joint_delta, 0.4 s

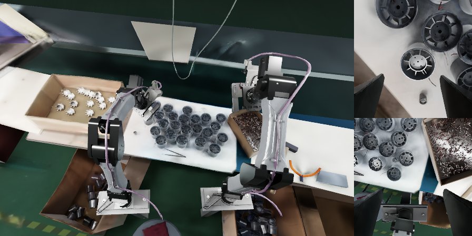R joints -10 85 111 -87 -5 -10, 273 -270 313, 49 0 -87, 2 -100 1, 87. L joints -8 107 82 -42 15 38, 406 150 86, 34 -30 -89, -74 -67 -5, 81. Camera -132 18 927, 51 -3 -86, -4 -100 2

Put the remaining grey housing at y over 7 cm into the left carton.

L490501501505513507501
